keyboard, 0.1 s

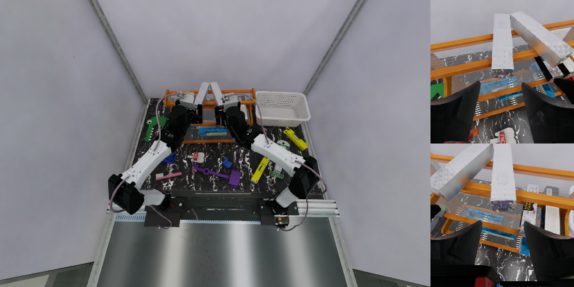R 37 666 552, -27 24 93, 96 0 28, 71. L -108 647 556, 25 18 95, 97 0 -25, 70. Camera 975, -1 87 49, 100 1 0

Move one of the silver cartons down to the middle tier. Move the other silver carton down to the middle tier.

R> x1 L> x1
